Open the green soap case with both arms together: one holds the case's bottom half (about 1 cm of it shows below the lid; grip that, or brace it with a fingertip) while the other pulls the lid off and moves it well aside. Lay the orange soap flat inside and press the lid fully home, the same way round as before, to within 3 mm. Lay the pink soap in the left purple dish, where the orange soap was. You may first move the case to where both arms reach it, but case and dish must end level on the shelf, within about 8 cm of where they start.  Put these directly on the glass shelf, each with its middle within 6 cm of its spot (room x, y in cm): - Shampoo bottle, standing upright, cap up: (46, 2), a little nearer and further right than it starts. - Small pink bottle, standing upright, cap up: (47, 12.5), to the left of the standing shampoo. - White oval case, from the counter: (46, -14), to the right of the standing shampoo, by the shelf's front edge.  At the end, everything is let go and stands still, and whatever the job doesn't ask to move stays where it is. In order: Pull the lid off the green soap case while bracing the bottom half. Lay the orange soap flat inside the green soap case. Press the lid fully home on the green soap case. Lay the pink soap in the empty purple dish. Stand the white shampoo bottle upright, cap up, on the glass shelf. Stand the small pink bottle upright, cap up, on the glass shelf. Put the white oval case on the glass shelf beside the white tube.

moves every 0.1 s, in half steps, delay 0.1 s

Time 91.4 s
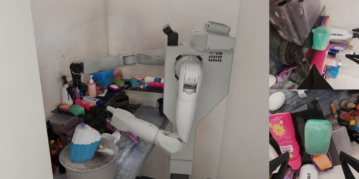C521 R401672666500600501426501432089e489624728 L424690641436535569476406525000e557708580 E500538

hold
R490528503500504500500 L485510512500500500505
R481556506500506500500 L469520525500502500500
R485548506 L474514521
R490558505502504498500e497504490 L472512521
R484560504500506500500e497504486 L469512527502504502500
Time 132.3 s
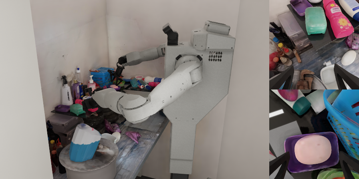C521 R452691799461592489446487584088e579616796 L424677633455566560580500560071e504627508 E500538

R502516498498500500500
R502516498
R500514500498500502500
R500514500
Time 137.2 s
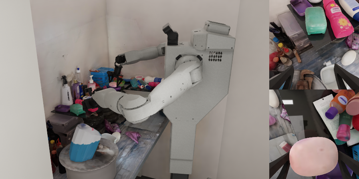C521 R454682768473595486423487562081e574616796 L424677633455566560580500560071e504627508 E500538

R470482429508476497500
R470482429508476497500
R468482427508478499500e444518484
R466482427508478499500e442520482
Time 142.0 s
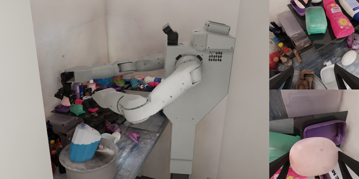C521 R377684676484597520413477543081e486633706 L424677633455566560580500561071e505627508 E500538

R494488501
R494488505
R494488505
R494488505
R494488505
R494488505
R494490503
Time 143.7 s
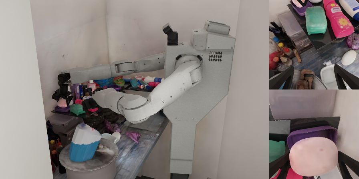C521 R369689680481597518409476535081e484631694 L424677633455566560580500561071e505627508 E500538

R495516509
R501514508
R502510504
R502514504
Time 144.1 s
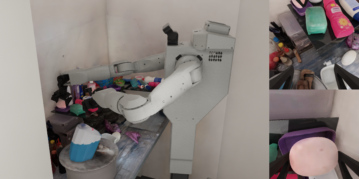C521 R367691681481596518409475534081e484630689 L424677633455566560580500561071e505627508 E500538

R501516506
R502516502
R504518504
R504518500
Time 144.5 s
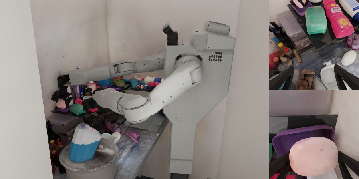C521 R366693683480596518410475534081e484630689 L424677633455566560580500561071e505627508 E500538

R502516500
R502510498498498498514
R503504494500498498507
R501500494500500500506
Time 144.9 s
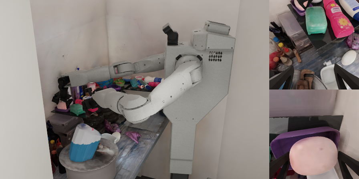C521 R367696684481597518409476534085e484631688 L424677633455566560580500561071e505627508 E500538

R502502498
hold
hold
hold
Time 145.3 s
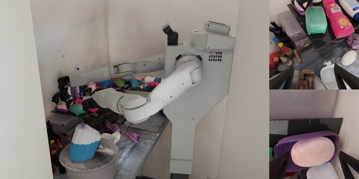C521 R367695683480597517409475533088e484631687 L424677633455566560580500561071e505627508 E500538

hold
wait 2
R502482496
R503468492
R504458483
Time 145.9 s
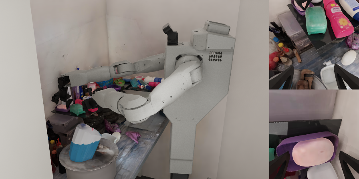C521 R367694681480597517409475534088e484631689 L424677633455566560580500561071e505627508 E500538

R500458482
R513444468
R524424457
R540422458500488500500
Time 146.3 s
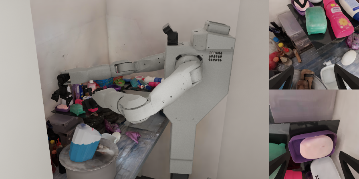C521 R370687675482597517409477534088e484631694 L424677633455566560580500561071e505627508 E500538

R549434485502482498500
R553460510504472496500
R548480521505466493500
R550488517505460491500
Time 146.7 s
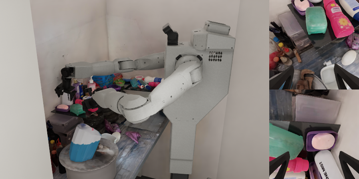C521 R379674669480597515404478520088e486630709 L424677633454566560580500561071e505627508 E500538

R551488509505460491500
R553488506503460492500
R555492506503460492500e517482567
R557498522503460492500e522478576
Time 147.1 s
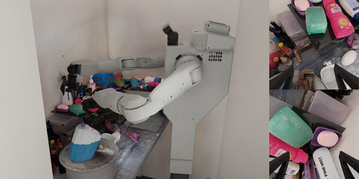C521 R388671670481598512402482491088e489630722 L424677633454566560580500561071e505627508 E500538

R553496547505460491500
R542488570504466496500
R538494578504470496500
R535500567503476494500e532476571
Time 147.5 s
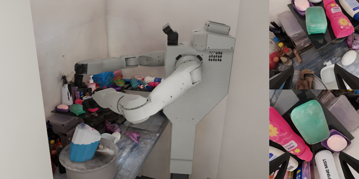C521 R398672677484598510407488465088e494629735 L424677633454566560580500561071e505627508 E500538

R535502567501476494496e531470567
R534502571504474496500
R532492573502474496500
R534498579504476496500
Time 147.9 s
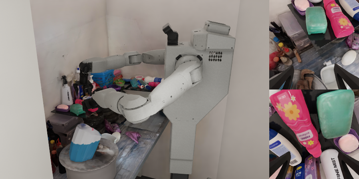C521 R406674689487599508415493448084e500626748 L424677633454566560580500561071e505627508 E500538

R536502579502474496500e543474566
R538504574501474494500e543470562
R536504579503474494500
R530498573504474496495
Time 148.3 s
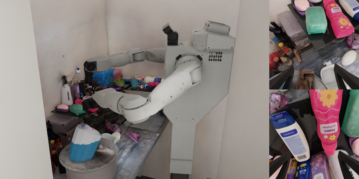C521 R413676702489599507426497433084e508623760 L424677633454566560580500561071e505627508 E500538

R531504563502476496495
R522506540502486498500
R512520521502490498500e512486515
R505530510502490498500e503488506
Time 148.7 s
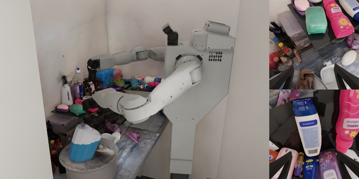C521 R417676713490599507435499424079e514621767 L424677633454566560580500561071e505627508 E500538

R504532502502488496500
R498516502500490498500
R498518504500492498500
R500518504
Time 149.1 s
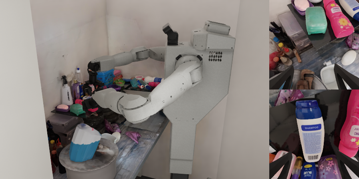C521 R418681714491599506441500419079e515620767 L424677633455566560580500561071e505627508 E500538

R500518504502496500500
R502518504502494498500
R504520504502494498500
R502516504
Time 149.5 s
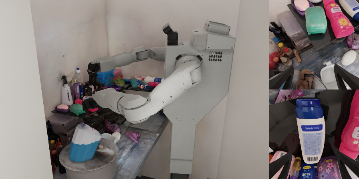C521 R418683714491599506443500418079e515621767 L424677633455566560580500561071e505627508 E500538

R502510502
R500504502
hold
hold
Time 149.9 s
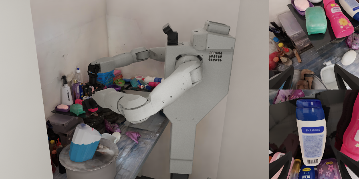C521 R418685714491599506444500417079e515622767 L424677633455566560580500561071e505627508 E500538

hold
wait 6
R504522502
R504540504
R509550505500502496500
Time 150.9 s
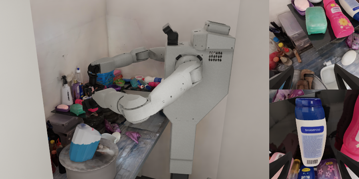C521 R417687714490599506444500417079e515622767 L424677633455566560580500561071e505627508 E500538

R509532505
R502518500
R500516498
R498518498
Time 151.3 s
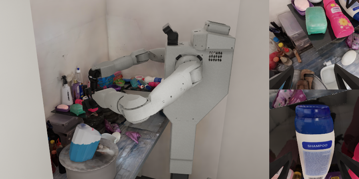C521 R420695715493600506444501417079e516626767 L424677633455566560580500561071e505627508 E500538

R498516500e502518496
R500512500e502518496
R504514498
R504512500
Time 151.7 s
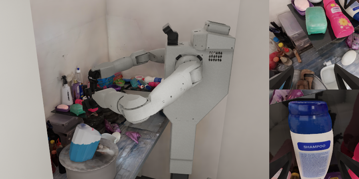C521 R418697715491599506444500417079e516628766 L424677633455566560580500561071e505627508 E500538

R500510500
R500510502
R500506500500500500460
R502502500500500500460
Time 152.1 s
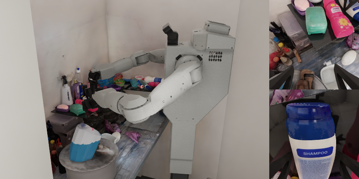C521 R419699715492599506444501417072e516629766 L424677633455566560580500561071e505627508 E500538

R500498500500500500460
R500496500500500500460
R500496500500500500460
R500496500500500500460
